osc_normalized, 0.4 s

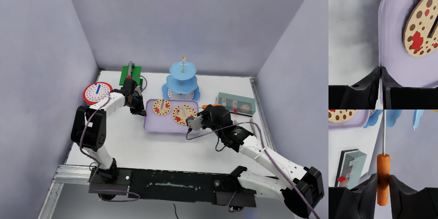R 303 -163 228, 84 29 -47, 40 27 88, 19. L 338 173 92, 35 -40 -85, 1 -90 43, 4. Camera -194 35 921, 56 3 -83, 6 -100 1

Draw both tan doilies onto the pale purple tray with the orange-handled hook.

[-0.229, 0.175, -0.034, 0.193, 0.353, -0.036, 1.00, -0.228, -0.108, -0.134, -0.003, 0.002, 0.010, 1.00]
